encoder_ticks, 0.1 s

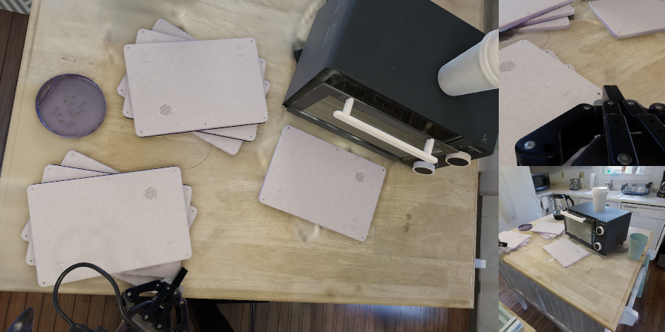R joints 40 16 20 -156 -78 109 -9, 315 150 62, 70 -57 -43, -63 -77 0, 2. Camera 454 202 735, 7 -26 -96, -3 -97 26
2506,2227,2277,278,1161,3286,1946,2

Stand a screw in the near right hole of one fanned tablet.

2494,2235,2267,282,1140,3293,1944,0
